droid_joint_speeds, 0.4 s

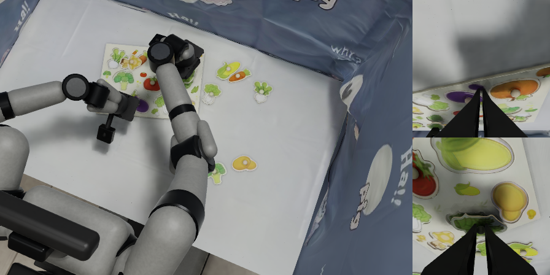R joints -35 -10 -43 -58 -62 54 -85, 533 10 33, -1 -5 -100, 98 -21 0, 12. L joints -17 58 -43 -125 -76 -38 -64, 373 132 18, 27 -1 -96, 1 100 0, 3. Camera 22 -247 1278, 27 10 -96, 37 -93 1

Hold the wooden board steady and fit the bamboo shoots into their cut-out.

[-0.08, 0.06, -0.11, 0.01, 0.25, 0.04, 0.09, 1.00, 0.00, 0.00, 0.00, 0.00, 0.00, 0.00, 0.00, 0.95]
